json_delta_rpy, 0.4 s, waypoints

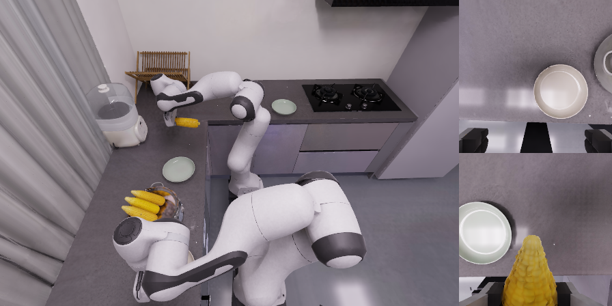R 379 -517 272, -15 0 -99, -1 -100 0, 37. L 333 303 323, 2 2 -100, 1 -100 -2, 78. Camera 95 530 1119, -2 -68 -74, -100 3 0

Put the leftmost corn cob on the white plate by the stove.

{"right": {"position": {"x": -101.9, "y": -121.2, "z": -7.6}, "rotation": {"roll": 0.5, "pitch": 6.5, "yaw": 1.0}, "grip": 0.00}}
